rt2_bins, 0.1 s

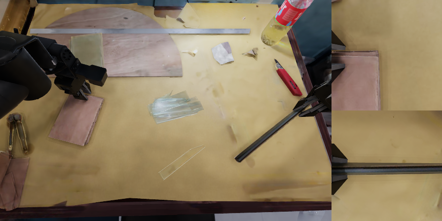R 335 -450 63, -14 22 -97, 84 54 0, 18. L 421 313 30, -8 2 -100, -96 25 9, 21. Camera 160 30 572, 33 -3 -94, -2 -100 2

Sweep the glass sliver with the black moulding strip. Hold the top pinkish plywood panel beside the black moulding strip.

0 125 141 128 127 128 119 255 127 128 128 128 127 128 207
